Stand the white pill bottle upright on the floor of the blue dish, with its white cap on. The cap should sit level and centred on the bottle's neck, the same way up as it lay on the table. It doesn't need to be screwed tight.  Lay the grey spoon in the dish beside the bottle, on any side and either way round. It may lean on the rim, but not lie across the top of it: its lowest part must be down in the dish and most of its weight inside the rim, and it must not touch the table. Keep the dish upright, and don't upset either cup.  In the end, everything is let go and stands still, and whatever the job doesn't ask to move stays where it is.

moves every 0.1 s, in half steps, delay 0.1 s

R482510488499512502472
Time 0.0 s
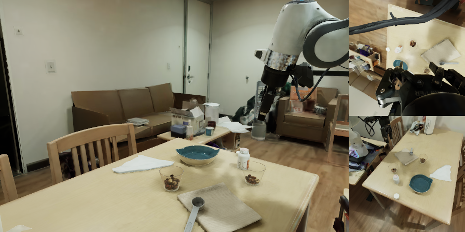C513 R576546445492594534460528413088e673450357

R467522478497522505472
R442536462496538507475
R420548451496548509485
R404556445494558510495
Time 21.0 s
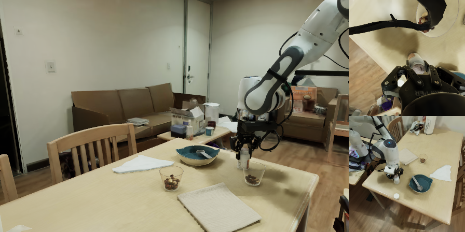C513 R579605491500600500403500475052e635463422

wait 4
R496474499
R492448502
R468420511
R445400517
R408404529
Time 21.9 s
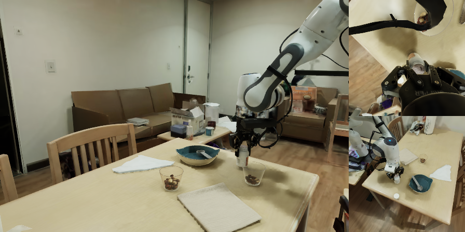C513 R577600492500600502403500475051e635462421

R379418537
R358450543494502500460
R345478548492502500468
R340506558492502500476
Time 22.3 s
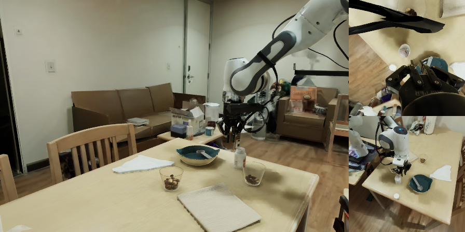C513 R561587497500600503403501474019e632462419

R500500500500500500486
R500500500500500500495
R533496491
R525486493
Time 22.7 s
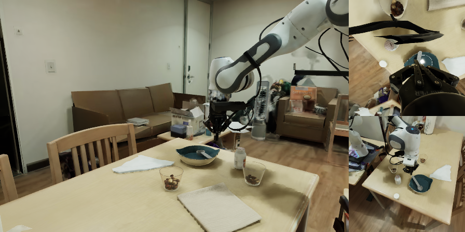C513 R550587500500600502403500475000e626467424

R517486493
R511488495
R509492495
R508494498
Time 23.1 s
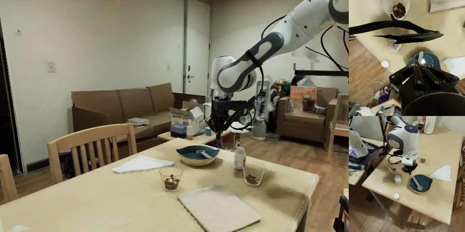C513 R551586499500600502403501475000e627466422

R508496498
R506496498
R501498498
R499498498
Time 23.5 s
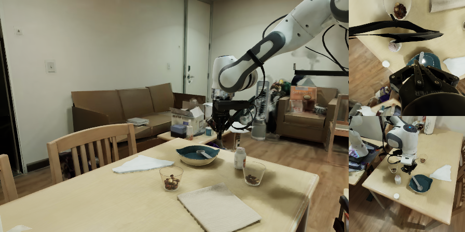C513 R553585499500600503403501475000e628465422

hold
hold
hold
R521496492
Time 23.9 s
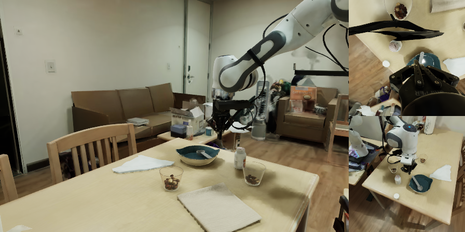C513 R553585499500600503403501474000e628465421

R544492488
R581490478498500501540
R606490471498500499540
R615494465498500499540
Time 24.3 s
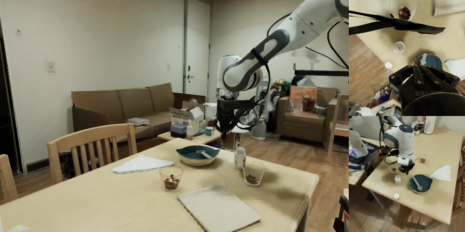C513 R559585498500600502403500474008e631463419

R610498464499500498540
R584508467500500500540
R561516471500500500540
R532512479500500500536
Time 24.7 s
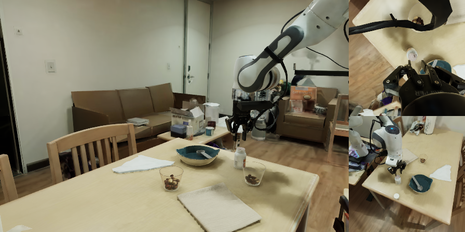C513 R575586494500600501403500475045e636457414

R513506488500500500526
R501500496500500500516
R496496499501500502507
R496496501
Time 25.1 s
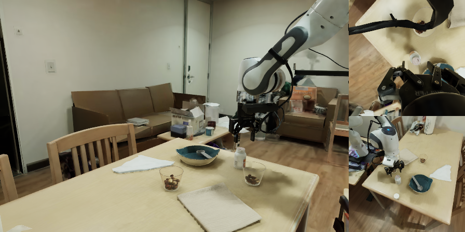C513 R578587492501600501403501475076e637456412

R496496501
hold
hold
hold
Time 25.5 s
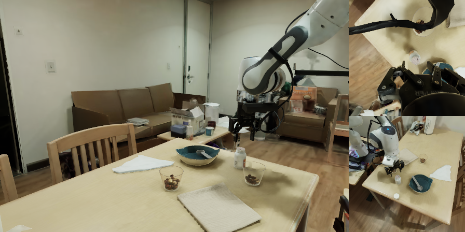C513 R578587492500600501403500475075e637456412

hold
R494524500
R486548504
R485574504
R485596506
R488594509
R491586511
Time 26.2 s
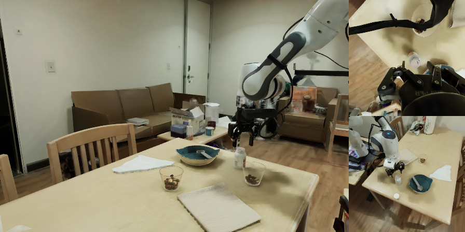C513 R577594491498600500404498474075e636458415

R493568512
R491554513
R492536515
R492524515
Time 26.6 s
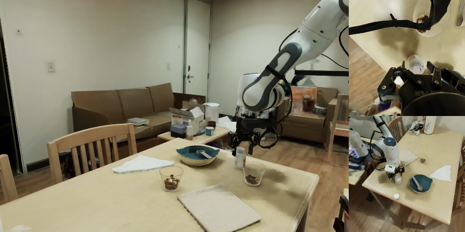C513 R577602491498600500404498474075e635462420

R492516517
R492514517
R492514517
R493514514
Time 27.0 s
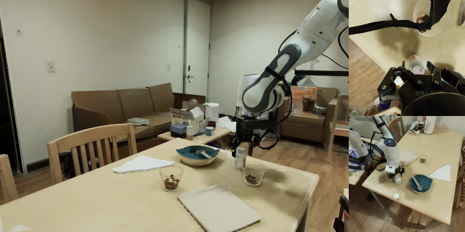C513 R577603491498600500404498474075e634462421

R493514512
R494512508
R497508505
hold
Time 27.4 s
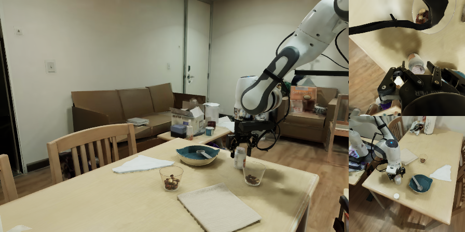C513 R576605493499600501403500475075e633464422

hold
R502496499
R501496498
R501496498
R503496497
R503496497
R503496497
R503496497
R503496497
R503496497
R503496495
R503496495
R503496497
R501496498
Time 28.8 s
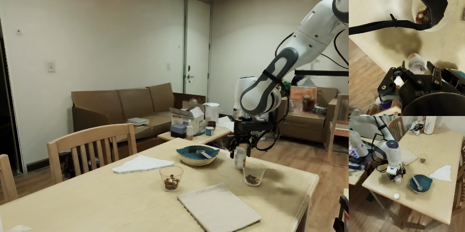C513 R575606493500600501403500475075e633465423

R501498498
hold
hold
hold
R501500496500500500460
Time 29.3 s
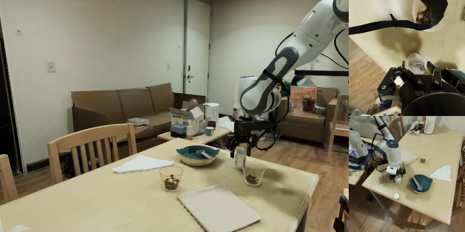C513 R576605493500600501403500475075e633464423

R499500498500500500460
R499500498500500500460
R499500498500500500460
R498500501500500500460
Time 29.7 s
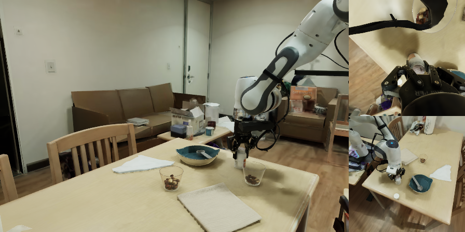C513 R576605493500600501403500475052e633464423

R498500501500500500460
R498500501500500500460
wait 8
R497474503
R495448504
R474418509
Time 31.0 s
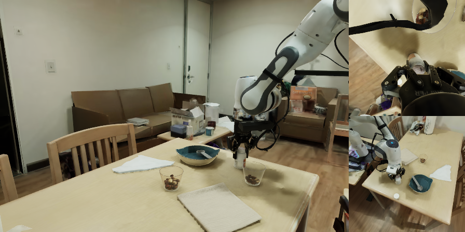C513 R576605493500600501403500475052e633464422

R450396516
R414402527
R384416538
R362450548
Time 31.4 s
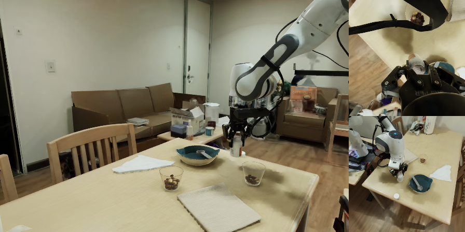C513 R569590495501600502403502474052e632461418

R347480554
R339512562495502504490
R335534572494502502490
R345556577
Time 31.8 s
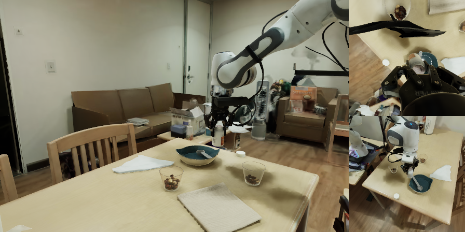C513 R548582500500600502404501473052e625466421

R354570581
R394594568
R430608554
R463604541
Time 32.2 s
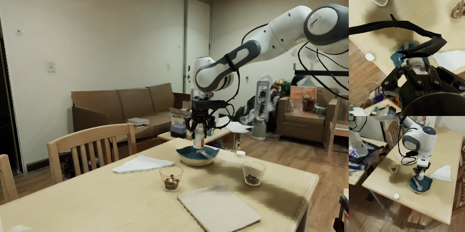C513 R531587505500600501404500473052e615480429

R482590534
R488568530
R487554528
R486538525505502503490
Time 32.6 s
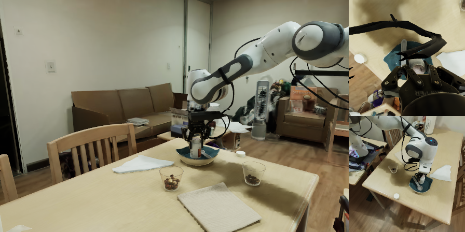C513 R528600507501600499404501473052e610490433

R487528522505502503490
R489522520
R489518520
R491518519
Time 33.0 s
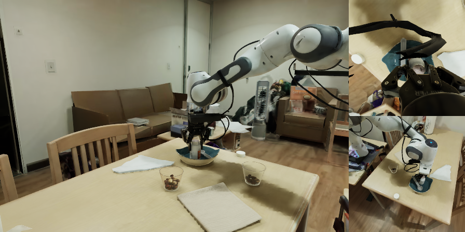C513 R527602508501600499404500474052e609492434

R492518517
R495516512
R496510507
R499504502
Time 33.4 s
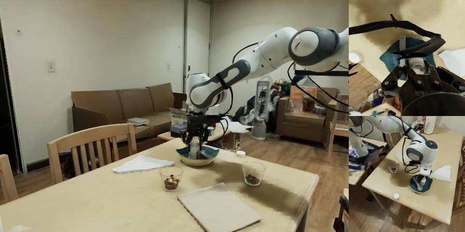C513 R527604510500600500403500474052e609493434

R500504500
R501504498
R501504498
R501504498500500500522
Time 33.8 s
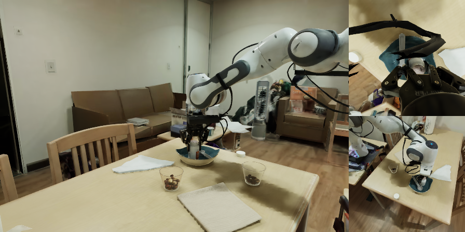C513 R526604511500600501403500474052e608494434

R501504498500500500522
R501504498500500500522
R501500498500500500516
R502494499500500500506
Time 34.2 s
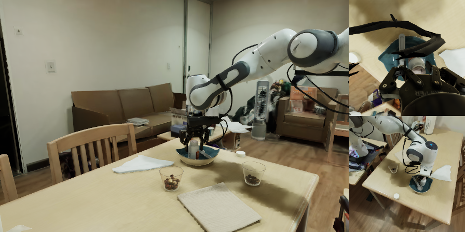C513 R526605511500600501403500475071e608495435

R502490499
R502490499
R502490499
R502490499
R503492497
R503492497
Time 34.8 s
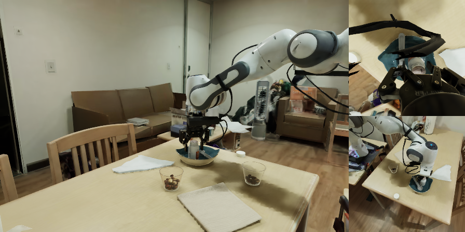C513 R526605511500600501403500475074e608495435

R505496495
R505474495
R505454495
R509420494
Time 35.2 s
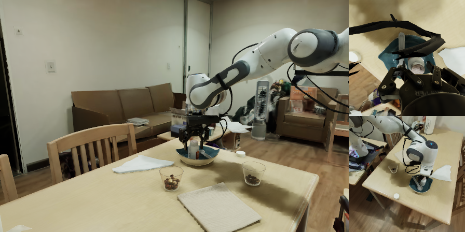C513 R526604511499600501403500475074e608494435

R510396491
R540388495
R568388500
R610426508494500500500
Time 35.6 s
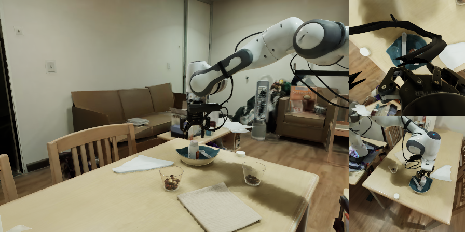C513 R526591513500600504403501475074e610488432

R640460512492498500500
R657490513492496502500
R659504513493496504500
R655506512495496505500
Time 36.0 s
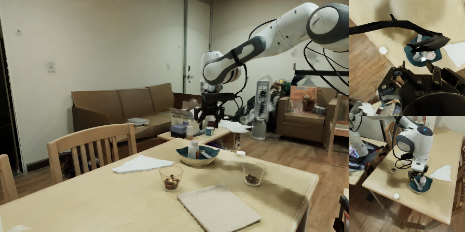C513 R547581519502600503403503476074e620477430

R650504511495496505500
R644504511497494505500
R642506511497494505500
R619534509497494505500
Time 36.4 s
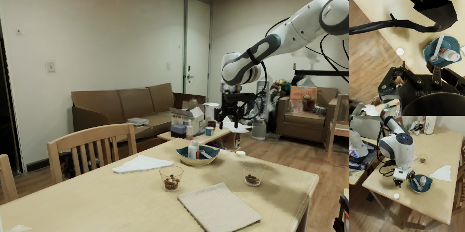C513 R571582524503600501403503476074e630471429

R595562505498496507500
R553580498500496506500
R521590494500496506500
R496578495500496506500
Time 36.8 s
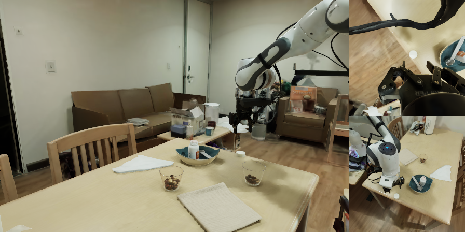C513 R586587526503600501403503477074e635469430

R487568499500494506500
R488544503499494504500
R489528507499496504500
R492516508
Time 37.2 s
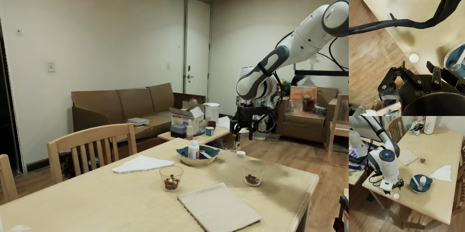C513 R587597524502600500403502476074e634472432

R490510509
R490510509501496504500
R490510509501496504500
R491510506
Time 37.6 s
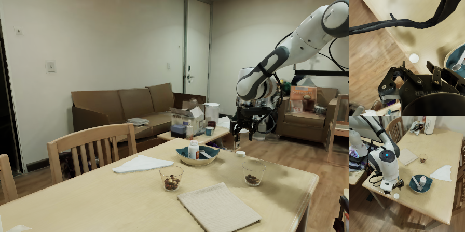C513 R587598524501600501403502476074e634472432

R493508506
R493506506
R495502505
R497500503
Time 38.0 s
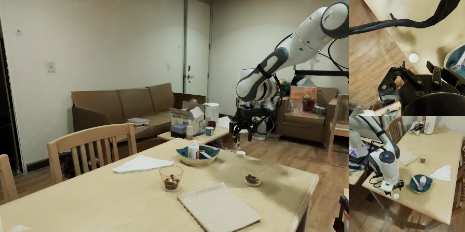C513 R586599525500600501403500475074e634473433

hold
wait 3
R500520500
R500540500
R500562500
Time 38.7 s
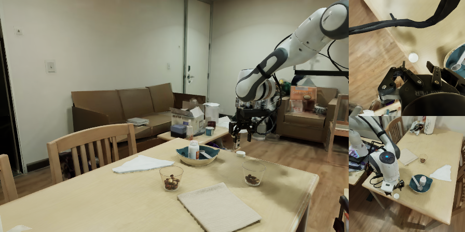C513 R586600525500600501403500475074e634474434

R501574502
R501570504
R500558506
R500542506
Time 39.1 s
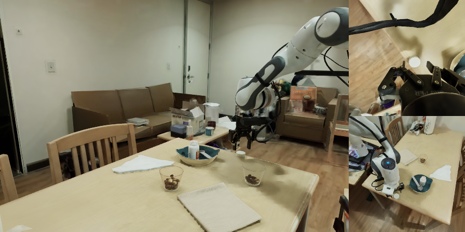C513 R586610524500600500403500475074e633478437

R500530506
R500516506
R500508506
R502502506
